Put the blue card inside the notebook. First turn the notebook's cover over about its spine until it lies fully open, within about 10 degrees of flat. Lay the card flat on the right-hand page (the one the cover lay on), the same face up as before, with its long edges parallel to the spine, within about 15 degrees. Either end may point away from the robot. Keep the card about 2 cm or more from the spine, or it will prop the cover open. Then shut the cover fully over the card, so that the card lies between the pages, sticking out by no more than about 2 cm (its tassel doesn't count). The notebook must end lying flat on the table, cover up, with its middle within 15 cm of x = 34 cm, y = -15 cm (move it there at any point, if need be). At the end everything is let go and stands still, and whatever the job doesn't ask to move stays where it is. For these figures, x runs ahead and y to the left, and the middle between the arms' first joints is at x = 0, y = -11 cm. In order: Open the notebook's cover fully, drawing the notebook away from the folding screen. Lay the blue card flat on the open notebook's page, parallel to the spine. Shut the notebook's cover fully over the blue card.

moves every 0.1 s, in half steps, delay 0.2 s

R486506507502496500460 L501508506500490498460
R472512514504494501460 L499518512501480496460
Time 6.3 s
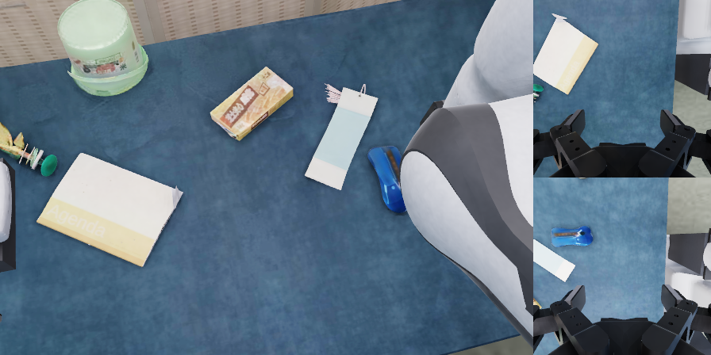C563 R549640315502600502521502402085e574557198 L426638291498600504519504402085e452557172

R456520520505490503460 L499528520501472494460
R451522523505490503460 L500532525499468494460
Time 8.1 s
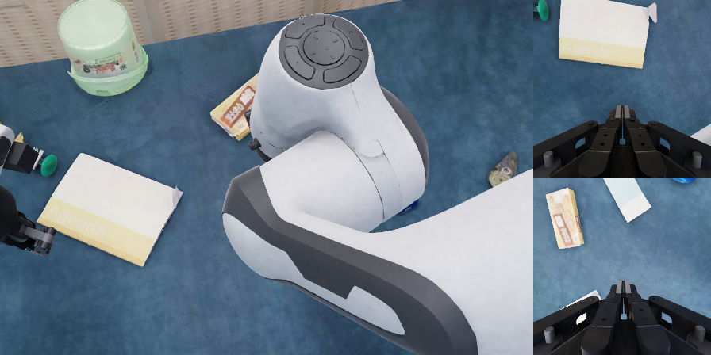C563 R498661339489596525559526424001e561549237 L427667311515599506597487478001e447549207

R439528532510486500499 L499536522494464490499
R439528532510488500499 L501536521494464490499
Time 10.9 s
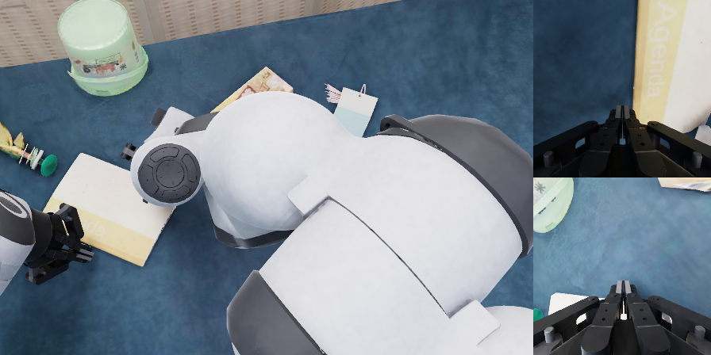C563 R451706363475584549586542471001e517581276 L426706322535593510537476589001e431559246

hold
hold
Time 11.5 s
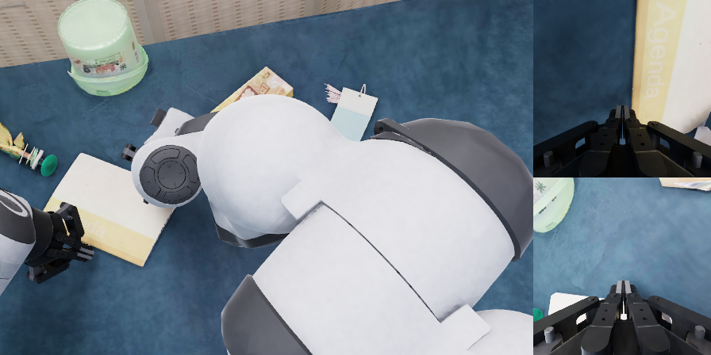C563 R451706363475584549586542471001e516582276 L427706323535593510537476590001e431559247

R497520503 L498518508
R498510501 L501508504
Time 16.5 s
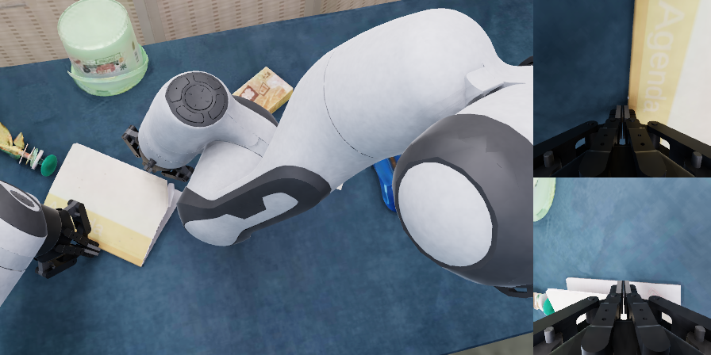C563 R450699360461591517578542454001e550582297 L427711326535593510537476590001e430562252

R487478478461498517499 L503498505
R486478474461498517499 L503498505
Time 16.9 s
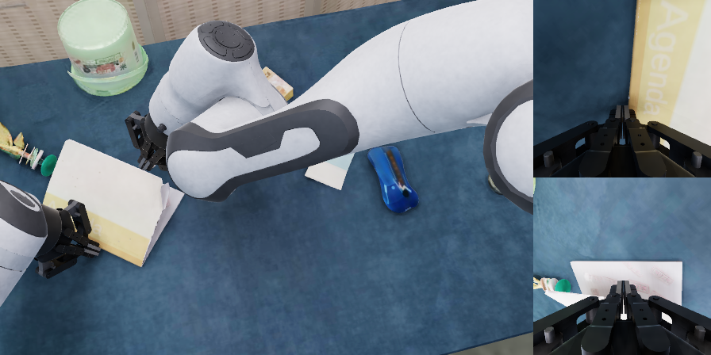C563 R447695356451587493574537444001e564589304 L428710327535593511537476589001e430562252

R496478485468498513499 L497502497
R494486482479498509499 L497502497
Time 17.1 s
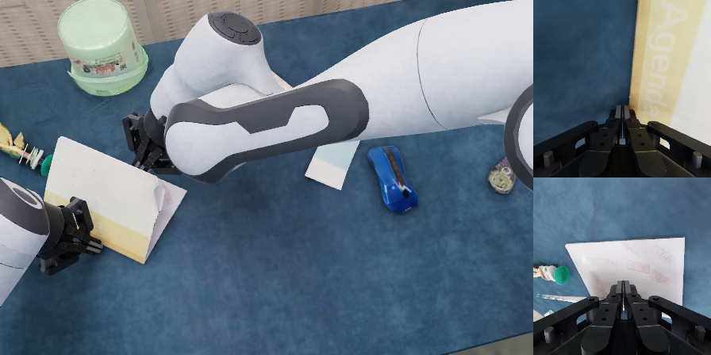C563 R447693354447583483572534440001e568594307 L428710327535593511537476590001e430562252

R495492486488498505499
R497494489493500504499
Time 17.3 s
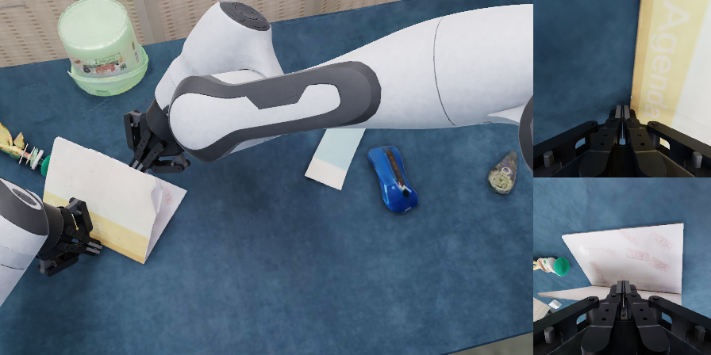C563 R446691352444579475571531437001e571596308 L428711327535593511537476590001e430563252

R497492489491500504499
R501496494493500502499
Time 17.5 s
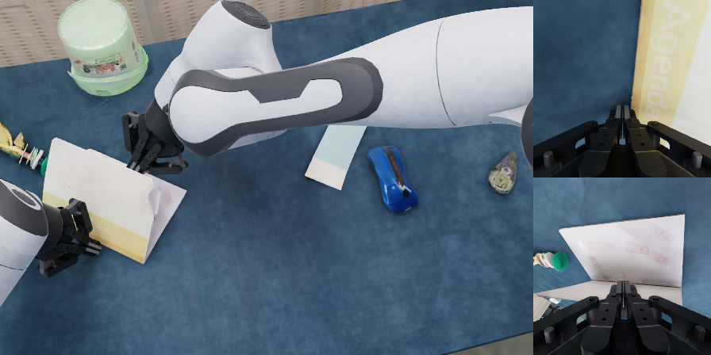C563 R445691351443577473571530436001e571597308 L428711327535593510537476590001e430563252

R504498499
R503498503
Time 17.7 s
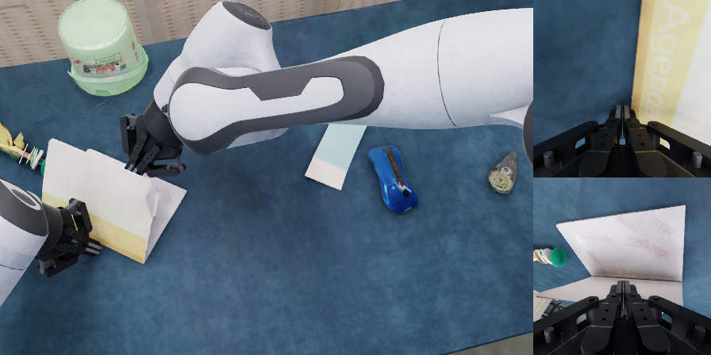C563 R445690350442576471571529435001e572598309 L428711327535593511537476590001e430563252

R503498503
R503498503
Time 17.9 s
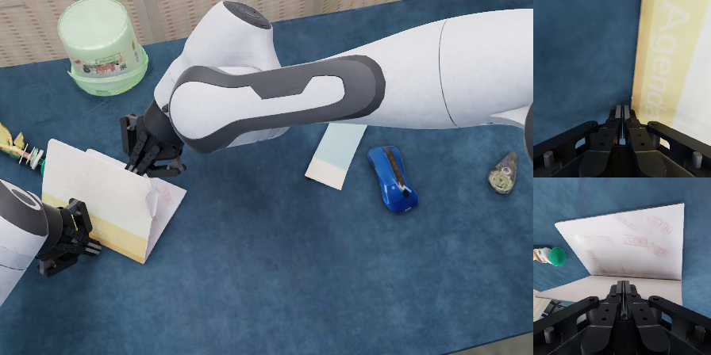C563 R445690350442576471571529435001e572598309 L428711327535593511537476590001e430563252

hold
hold
hold
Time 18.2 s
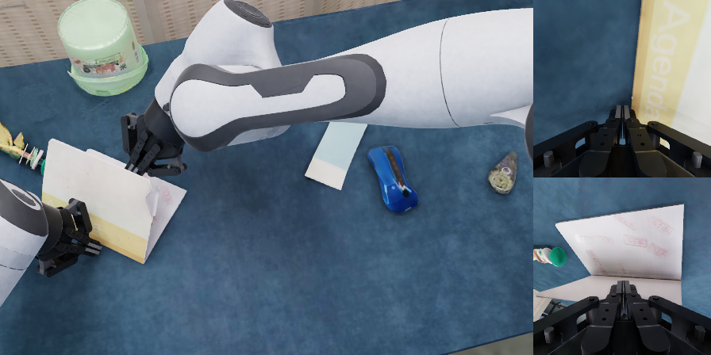C563 R445690350442576471571529436001e572598309 L428711327535593511537476590001e430563252

hold
R500496498500502502499 L493478488500502500499
R499490496500504502499 L485454476
R498486491501506502499 L480430481493502504540
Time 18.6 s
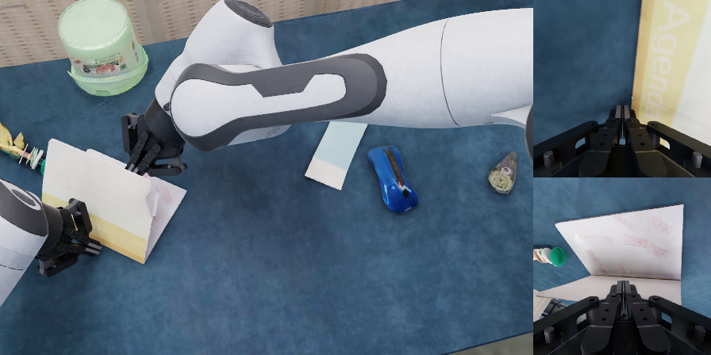C563 R445690350442576471570529435001e572598309 L427710326535593511538476589001e431561250

R498488489 L479424495488502507540
R498490489 L486442507488502507540
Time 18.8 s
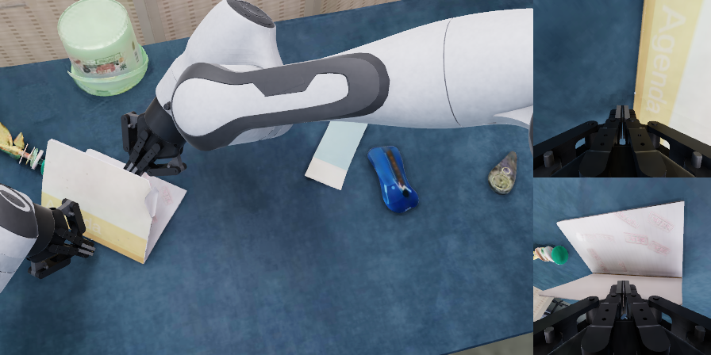C563 R445689350440575472569530434001e573597308 L425703324535593510538476589005e432559246

R498492489 L485448513488500505540
R497492489 L480444514486500507539
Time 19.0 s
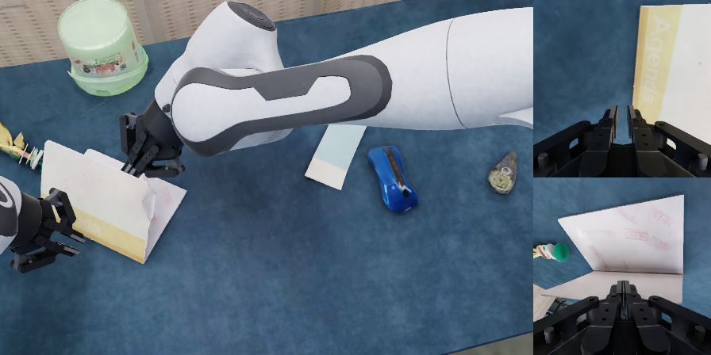C563 R444687348440575472569530434001e573596308 L424696325532595506540481590021e433556242

R496490485 L478430523486502507531
R496494491 L488454516491502504523
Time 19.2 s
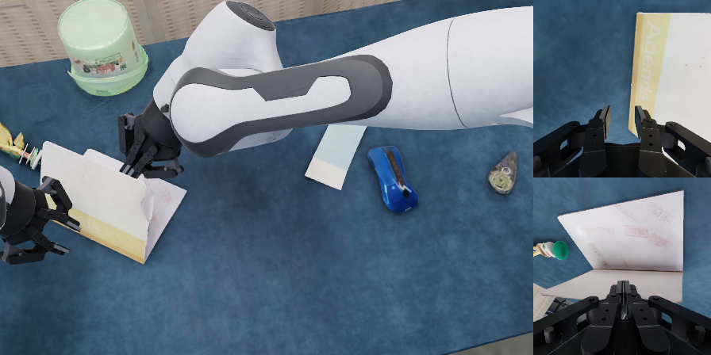C563 R444687347440575472569530434001e573595307 L421692326530595502540486591038e434556240

R498494491 L488464514491502504514
R496494491 L489460522490502508506
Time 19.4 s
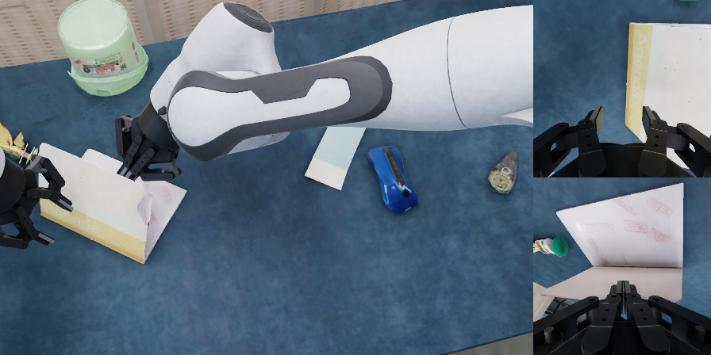C563 R443686346440575472569530434001e573595307 L420684329529596498541490591054e434555239

R495492486 L485434537487502509500
R496490485 L498448549486500507500
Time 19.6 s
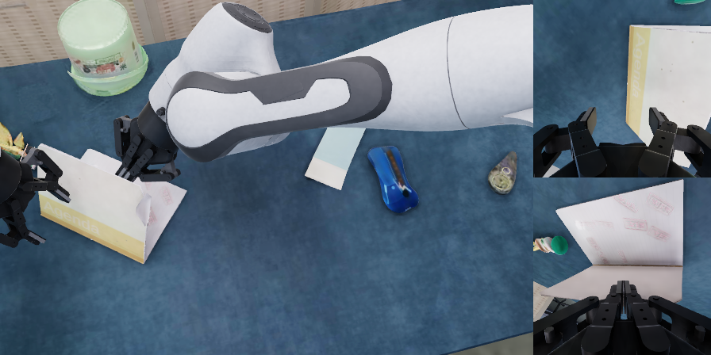C563 R443685345440575472569530434001e573594307 L419682331526596495542493590060e434555239

R495492486 L513474555486500507500
R495492486 L520490562488502507500
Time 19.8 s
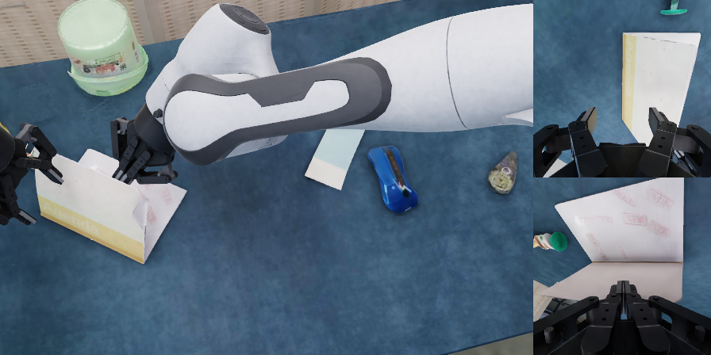C563 R442684344440575472569530434001e573593306 L418674335524597491542498591060e434556241

R498496493 L523504559493500504500
L518518552
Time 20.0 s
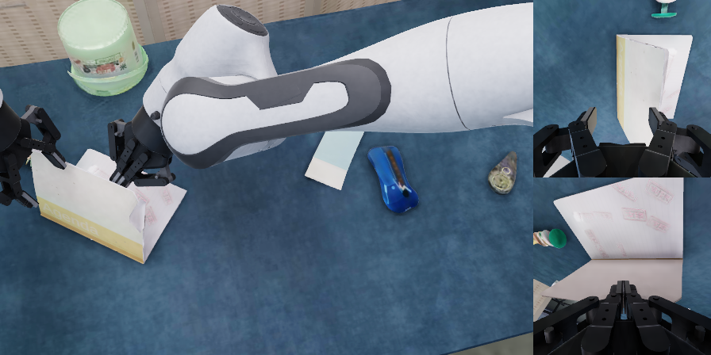C563 R441683342440575472569530434001e573592306 L421675342522597487543502590060e434558246

L507544522
L499550498
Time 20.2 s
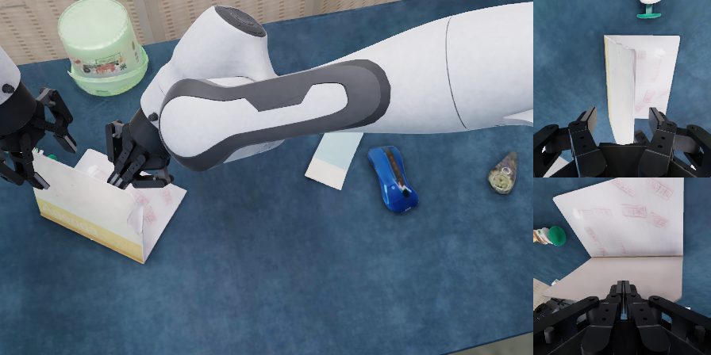C563 R441683342440575472569530434001e573592306 L423676347521597486543504590060e434561251

L485530470502500500494
L478510462502500500494
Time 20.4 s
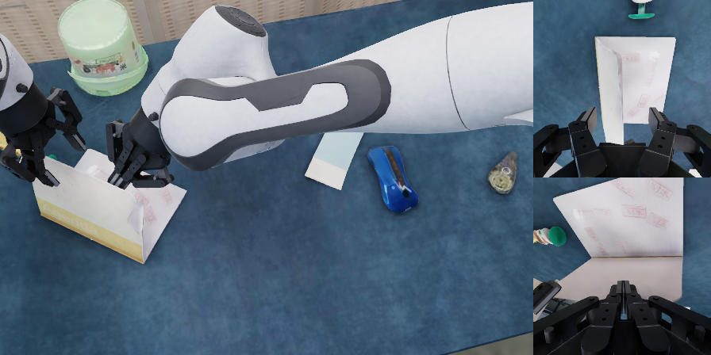C563 R441683342440575472569530434001e573592306 L423682348521597485543504590060e433563253

R518488521 L483494461
R533474543 L485490468502500500500
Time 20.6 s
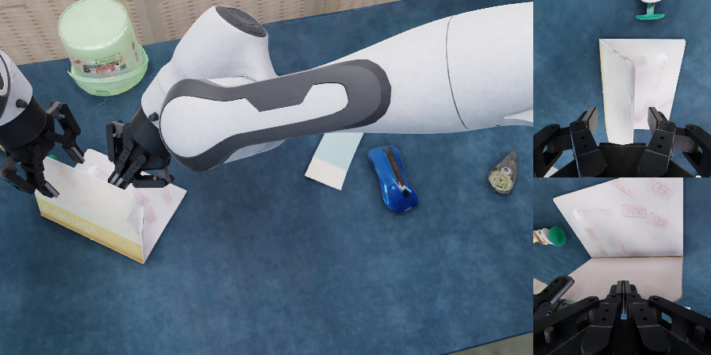C563 R441683342440575473568530434001e573592306 L421683344521597486543503590054e433562252

R535472543 L489492477
R543482535503498495499 L489492479502500499460
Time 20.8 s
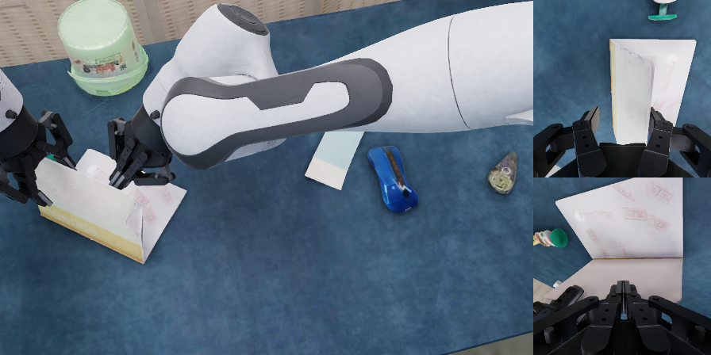C563 R444681346440576474568531433001e574591305 L420682341521597486543503590054e433560249

R547494528507496489499 L491490479502500499460
R561492537510496486499 L489486477504500499460
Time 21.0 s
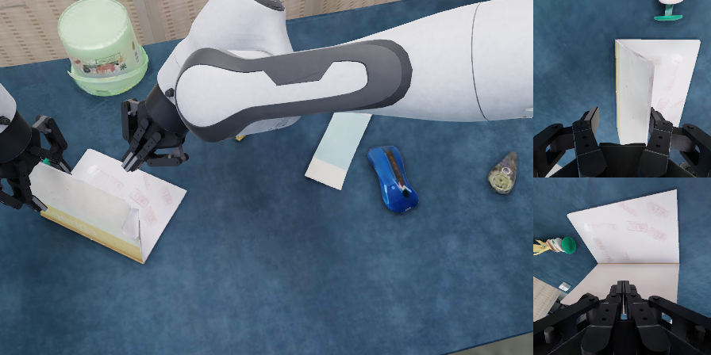C563 R448679350441576474568530434001e576590304 L418682339522597487543502590050e433559247

R543492527504496491499 L494488482502500499460
R542502523506496493499 L498494493502498499467
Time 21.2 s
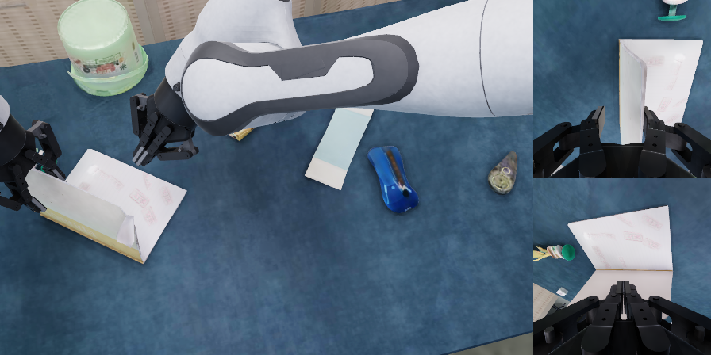C563 R454678354445580476571529436001e577587303 L417681337522597488543501590033e433558245

R549510520506494491499 L500500500500500500476
R571508532509496488499 L500502500500500500485
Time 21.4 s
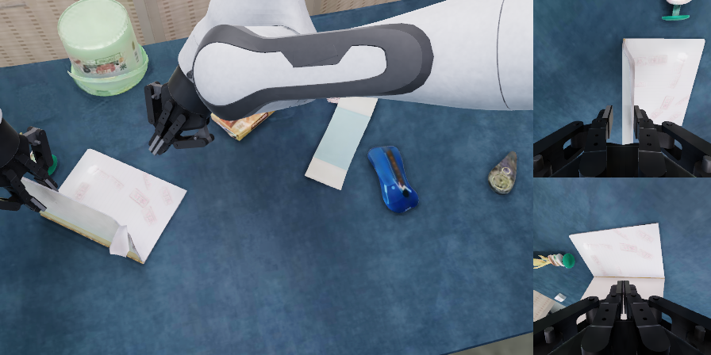C563 R458678356447581476572529437001e578586301 L417680336523597489543500590015e434557244

R553502519506496491499 L500500500500500502494
R546504515506496491540
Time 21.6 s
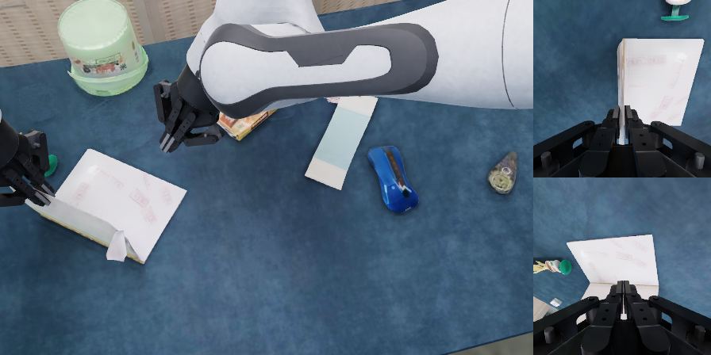C563 R465679359451584478574527439001e579584300 L417680336523597490543500590003e434557244

R550510514507494489540
R571510528507496487540
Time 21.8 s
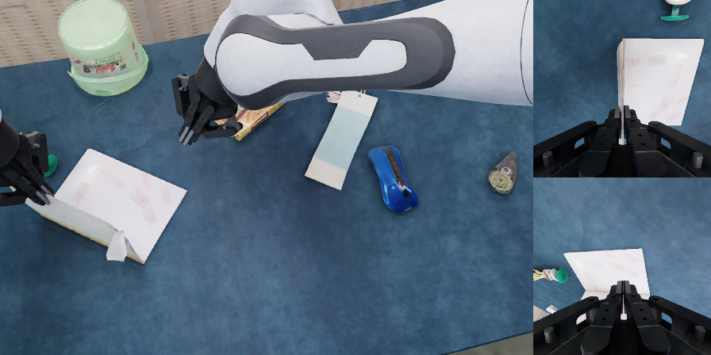C563 R469679360453586479576527440005e580582299 L417680336523597489543500590003e434557244

R551506519504496491540
R546510515506496491540 L507498496500502500497
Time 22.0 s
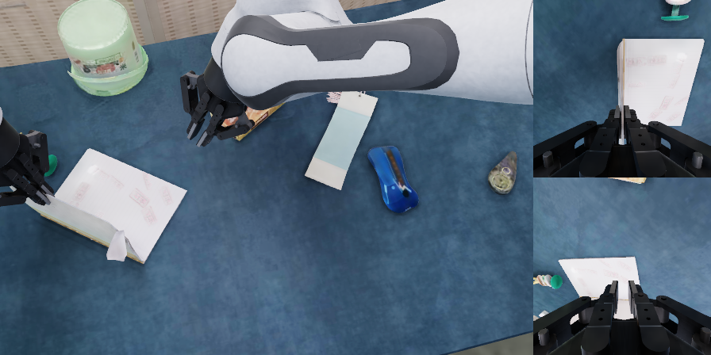C563 R476680363458589481578525442021e581581297 L417680336522597489543500590003e434557244

R552510517507494489540 L514496493500506500497
R572510526509494488540 L521496491500508500497
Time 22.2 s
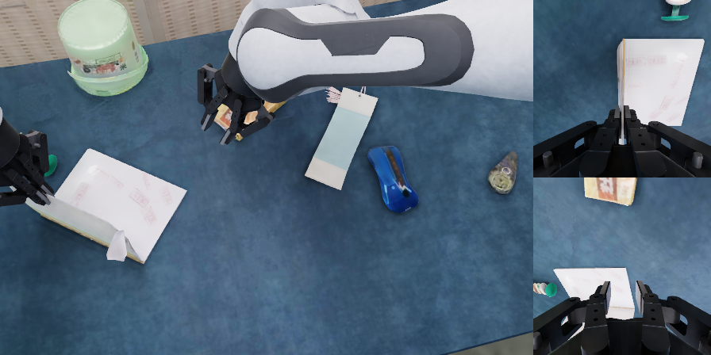C563 R480681365460590482579524444038e582580296 L417680336522597489543500590003e434557244

R552506517504496491539 L516496494
R546508515504496491531 L521496491500508498497
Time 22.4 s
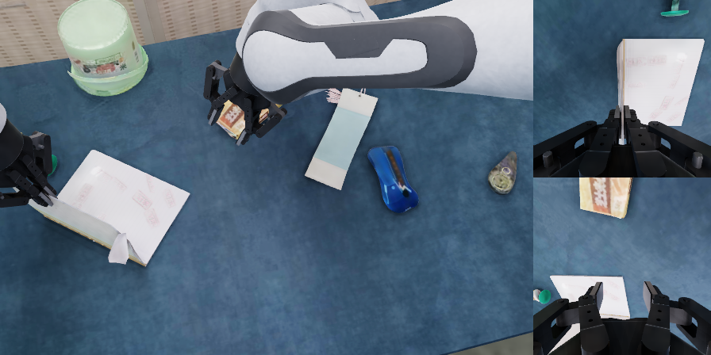C563 R488682368465592484581522446054e582579295 L419680335522597489546500589003e434557243

R552510517507494489522 L528496486502512499497
R571510528509496488514 L539494483502514499497
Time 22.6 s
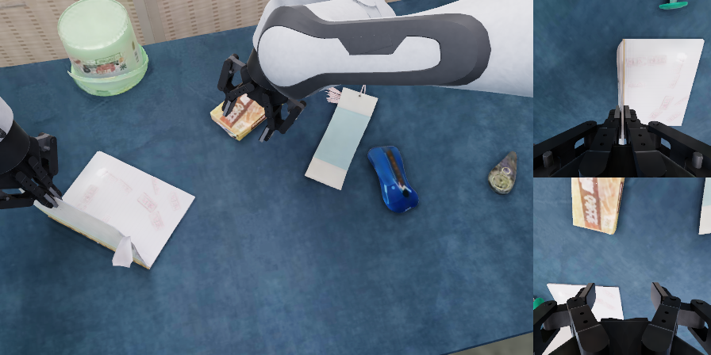C563 R492683369467593485582520447071e583577294 L421680334522597488548500588003e435556242

R550508516504496491506 L528494488502510499497
R544510513504496491500 L530496487502512499497
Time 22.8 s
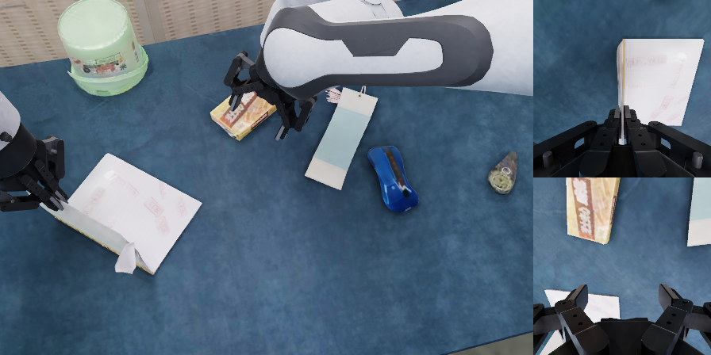C563 R499683372471595488584519449085e583577293 L425679332521597488552499585003e436556241

R551512519507494489500 L540498481503518497497
R571514528508494485500 L558498475505520495497
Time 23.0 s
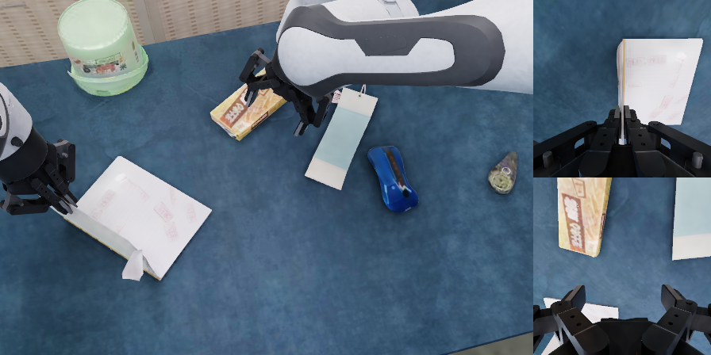C563 R503684372474596488585517450085e584576292 L427679331521597487556499583003e437555239

R549510518504496491500 L541496483503512497497
R541514516504496491500 L533498483505514495497
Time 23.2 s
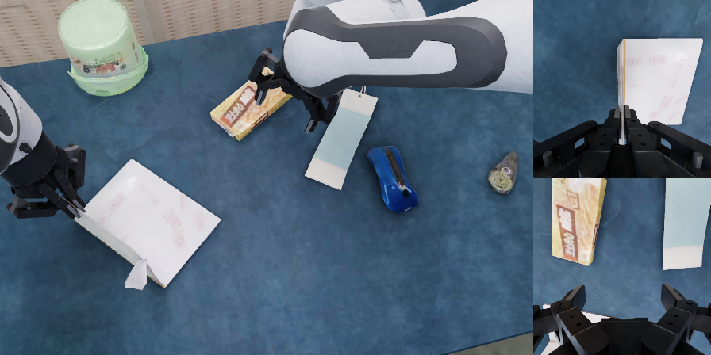C563 R511686376479597491587514452085e584575291 L434679329521597487562497578003e438554237

R551516521507494489500 L540500479506520493497
R570524527508494485500 L558498471508522492497
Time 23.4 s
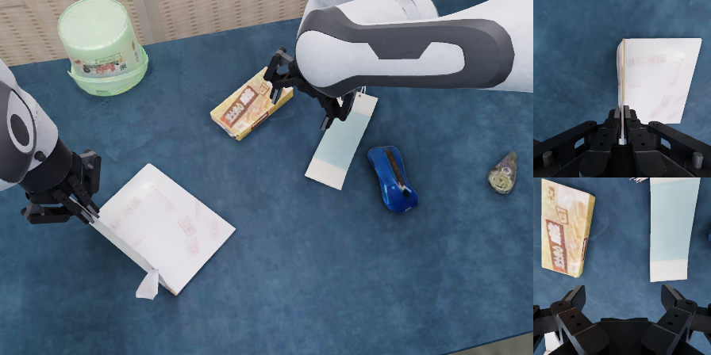C563 R514687377482598492588512454085e584575291 L436679327522597487566495575003e440553235

R545518519504496493500 L540496479505512495497
R536524515504496491500 L528498486505510495497
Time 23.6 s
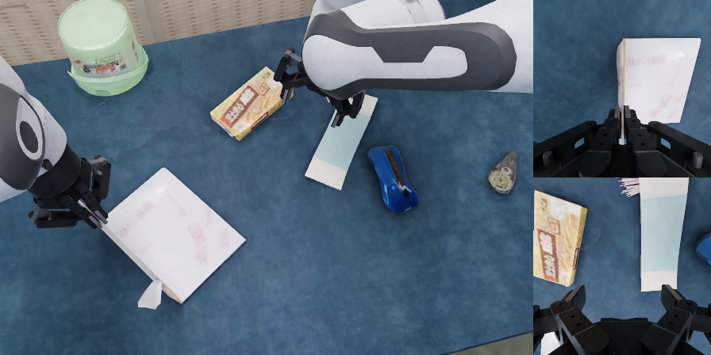C563 R522689379487599494589509456085e584575291 L442680324523596488572492569003e441553233

R534530514504496491500 L523500489506512493497
R541536518505496489500 L530502485506512491497
